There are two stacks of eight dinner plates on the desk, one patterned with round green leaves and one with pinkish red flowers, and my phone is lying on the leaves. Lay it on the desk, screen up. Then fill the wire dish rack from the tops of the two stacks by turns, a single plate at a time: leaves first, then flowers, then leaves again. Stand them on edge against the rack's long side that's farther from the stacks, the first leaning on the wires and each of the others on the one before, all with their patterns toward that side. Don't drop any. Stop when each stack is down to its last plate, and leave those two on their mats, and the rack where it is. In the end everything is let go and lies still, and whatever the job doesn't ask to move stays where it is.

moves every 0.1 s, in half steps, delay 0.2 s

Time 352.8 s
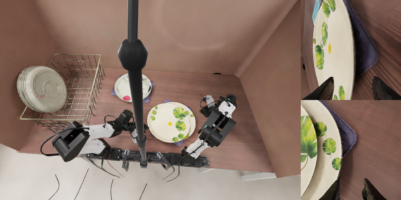C557 R597712371469584544591513539021 L504719338583555507449581471043

L550528518500492502500
L548528520500490502500
L546530522500490504500
L530522519500490504500
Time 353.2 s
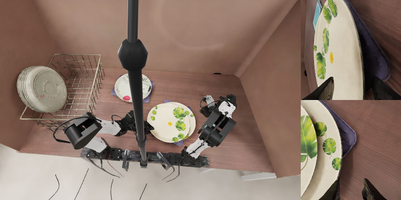C557 R597712371469584544591513539021 L513722339585553504449582474043

L512510517500490502500
L499488512500490502460
L497470510502492500460
L499468512504492498482
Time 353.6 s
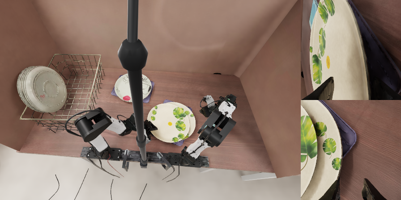C557 R597712371469584544591513539021 L517726340583555504448581472030

L495486507502492500500
L495458507502494500500
L495422507502494500500
L499394508506494495497
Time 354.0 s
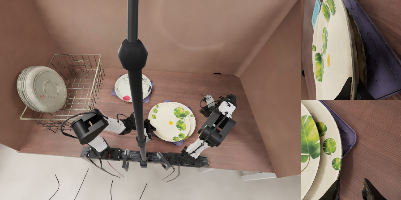C557 R597712371469584544591513539021 L517722340583555505448581472004

L509376515509494491497
L518394520515496487497
L522414522518498482497
L516444519515498485497
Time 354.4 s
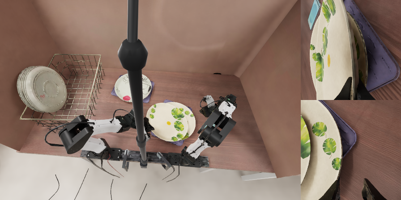C557 R597712371469584544591513539021 L515713338579561503443575466004

L509462513511498489497
L509462511511498489497
L509462511511498489497
L509466511509498491497
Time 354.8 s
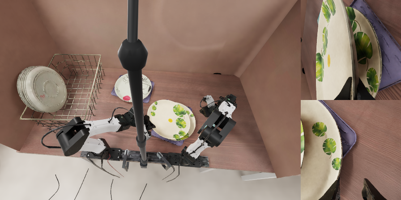C557 R597711371469584545591513539021 L516709340581559504445577468004

L509474509507500493497
L507482507506500495497
L504490504
L502494502
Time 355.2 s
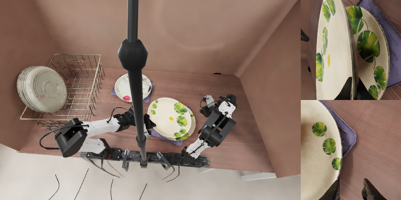C557 R597711371469584544591513539021 L517706341582556507448580470004

hold
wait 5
L483488510500492498497
L467474517500486498497
L437454534498472498497
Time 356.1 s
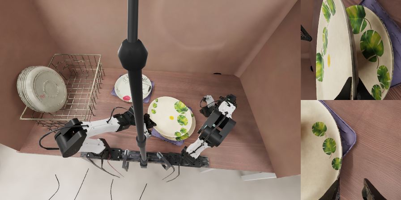C557 R597711371469584544591513539021 L517704341583555508449581471004

L412444550494460499497
L399430563494450497497
L400420567497448492497
L398418567497448492497
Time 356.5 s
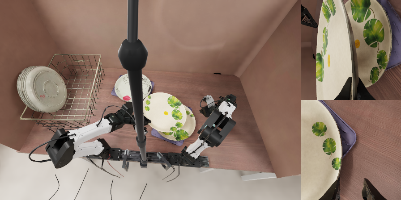C557 R597711371469584544591513539021 L506696345582555518454581464004

L395424566493450495497
L395428564491450495497
L397426559491452493497
L399424555493454491497
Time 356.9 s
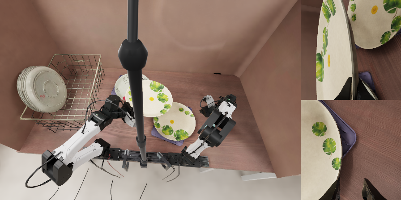C557 R597711371469584544591513539021 L488681356574552542469583453004

L400424553493456491497
L402426551493458491497
L404432553491458489497
L410446552489456489497
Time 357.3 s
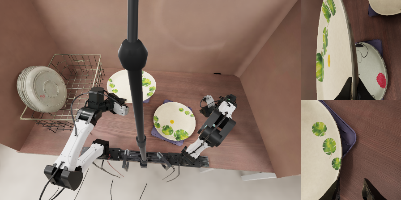C557 R597711371469584544591513539021 L470666365560550562486583446004

L416460548487454489497
R483500514 L424472543485452487497
R468498529504498500500 L422482543485448489497
R438498552506498499500 L421492541483444489497
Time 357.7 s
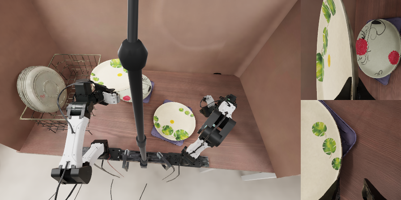C557 R597711371470584545591512539021 L455653373545548575503584446004

R415500564506498501500 L423500539483440489497
R396508568502500504500 L425508537485438489497
R392512568500504504500 L425512533485436489497
R394514568498508504500 L429516533485434491497
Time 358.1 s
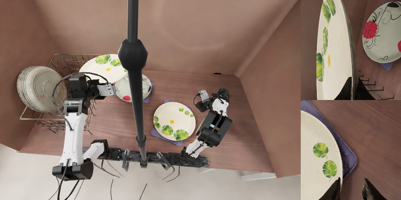C557 R588709383471581551589503546021 L446648378528548583520582446004

R398516569498510504500 L434514530487436491497
R402520571496510504500 L438520528489434491497
R406526577496508502500 L436522524489432491497
R409524586498508500500 L434524522489430491497
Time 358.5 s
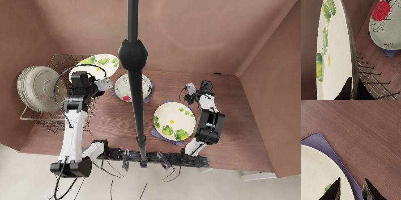C557 R570706397471578556587497550021 L438647381507550586537579451004

R410514592502508498500 L432522520489430491497
R410510594504508498500 L429526518487432489497
R410512596504508496500 L427526519487432487497
R410516596504508496500 L425526519485434485497
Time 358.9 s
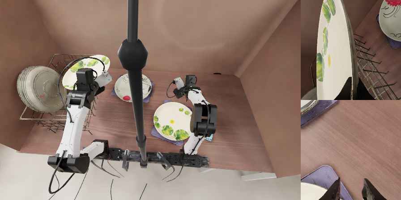C557 R552707411470576558585494552021 L432648384486554583554574461004

R410518596506506495500 L421528519484436481497
R410518596508506495500 L417528519486440475497
R410518596507506493500 L411530518485442471497
R410522596505506493500 L413534518483450465497
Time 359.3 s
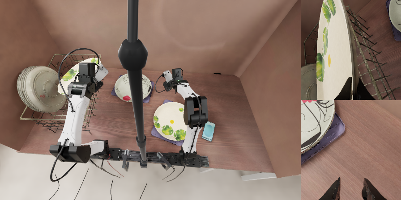C557 R535706427470573562584489553021 L425649387471562573570566472004

R412528592505504493500 L420538521482460459497
R421550583503506494500 L426542523482470453497
R428568573500506496500 L432544524483478449497
R445586557496506496500 L440544523483482449497
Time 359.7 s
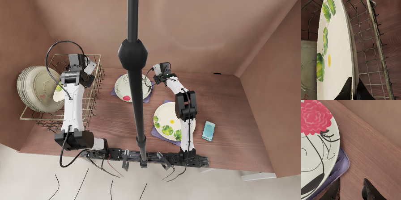C557 R518704443470568567582483554021 L411651390467572560585550487004

R458594546494506497500 L446544523485486449497
R469588535494508497500 L456544522486488455497
R474580528494508499500 L460542520488490459497
R478568518494506499500 L471538515489492465497
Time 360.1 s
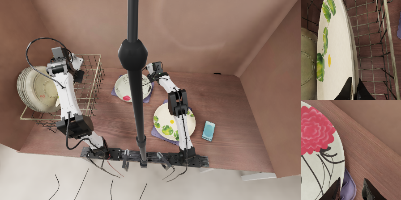C557 R509713452471568568582481554021 L400653392479582553596529494004

R481562514496506498500 L475536510489492471497
R489552507494504499500 L485534507490494479497
R492544505494504499500 L488534503491496485497
R496538502496504500500 L490536499491496489497
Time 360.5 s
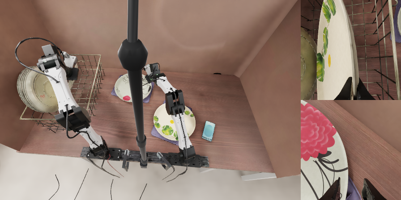C557 R506718455472568568582480553021 L396654395489585551599515496004

R496536502496504500500 L490536497489494489497
R496540500494504499500 L488538497487494491497
R498542498492504499500 L488536497487494491497
R498538498494504499500 L490532497489496493497
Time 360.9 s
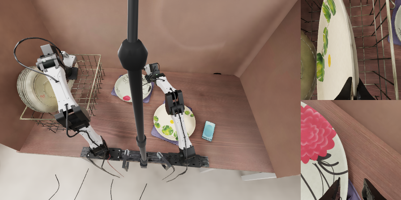C557 R505718456472567569583480553021 L396654395491585551599513496004

R498524498 L494522499493496495497
R498508500 L498510498
L502508498
L502508498
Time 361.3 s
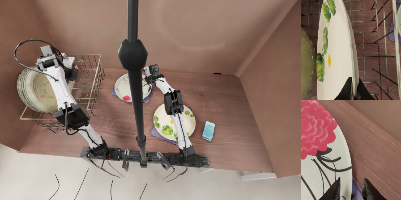C557 R505724456474570567583481552021 L394657395492587548599510498004

L502508498
L502508498
L500508498
L500504498
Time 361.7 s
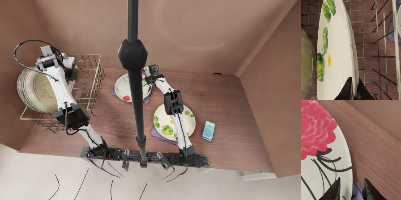C557 R505724456474570567583481552021 L395657395493588548600509498004

hold
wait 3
L490512501
L478522500500500496497
L470526501
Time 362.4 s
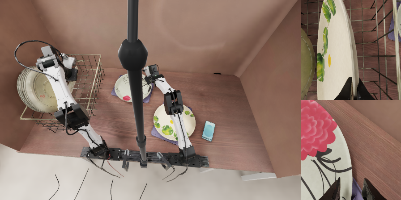C557 R505723456474569567583481552021 L395658395493588547600509498004

L468522505504502496497
L476520506504506496497
L483518508504506496497
L493510509504506498497
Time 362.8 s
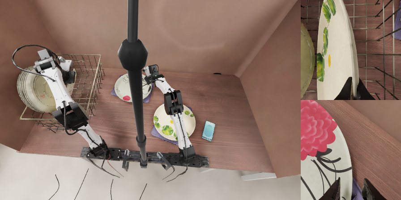C557 R505723456474569567583481552021 L390663394495589546600505501004

L499504508502506500497
L497502508502506500514
L491502509502506500511
L475494508499506512517
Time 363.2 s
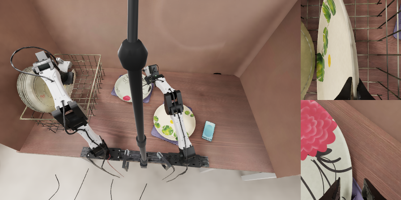C557 R505723456474569567583481552021 L388664394496589546600504501005

L459486508498508526509
L444480507495508539515
L434474504494508547510
L426474505493506553514
